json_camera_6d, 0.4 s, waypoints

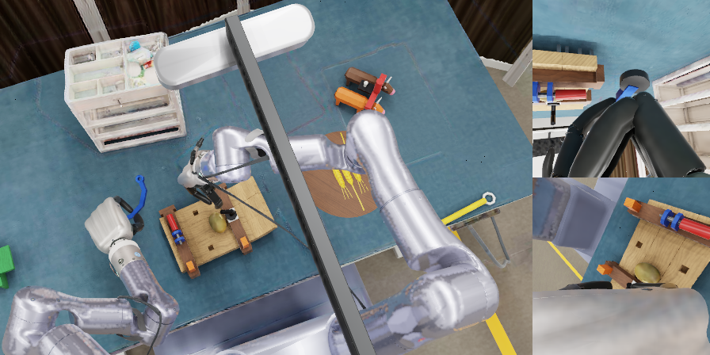R -108 56 1184, 24 82 52, -67 -24 70, 21, tips -12 98 110, -31 113 140, -31 74 86, -43 74 67, -58 71 57. L -282 76 1224, 48 -31 82, -71 -69 16, 8, tips 17 99 109, 42 104 136, 34 77 77, 47 83 63, 62 81 51. Camera 1262, 0 -35 -94
{"right": {"position": [-0.108, 0.056, 1.184], "rotation": [-0.698, 0.517, -0.495, -0.674, -0.243, 0.697], "gripper": 0.021, "thumb": [-0.012, 0.098, 0.110], "index": [-0.031, 0.113, 0.140], "middle": [-0.031, 0.074, 0.086], "ring": [-0.043, 0.074, 0.067], "little": [-0.058, 0.071, 0.057]}, "left": {"position": [-0.282, 0.076, 1.224], "rotation": [-0.519, 0.655, 0.549, -0.706, -0.691, 0.157], "gripper": 0.008, "thumb": [0.017, 0.099, 0.109], "index": [0.042, 0.104, 0.136], "middle": [0.034, 0.077, 0.077], "ring": [0.047, 0.083, 0.063], "little": [0.062, 0.081, 0.051]}}

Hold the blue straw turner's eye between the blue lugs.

{"right": {"position": [-0.130, 0.049, 1.136], "rotation": [-0.662, 0.139, -0.737, -0.749, -0.155, 0.644], "gripper": 0.027, "thumb": [-0.012, 0.098, 0.110], "index": [-0.031, 0.113, 0.140], "middle": [-0.031, 0.074, 0.086], "ring": [-0.043, 0.074, 0.067], "little": [-0.058, 0.071, 0.057]}, "left": {"position": [-0.224, 0.102, 1.149], "rotation": [-0.447, 0.347, 0.824, -0.580, -0.814, 0.029], "gripper": 0.000, "thumb": [0.017, 0.099, 0.109], "index": [0.043, 0.105, 0.137], "middle": [0.034, 0.077, 0.077], "ring": [0.047, 0.083, 0.063], "little": [0.062, 0.081, 0.051]}}
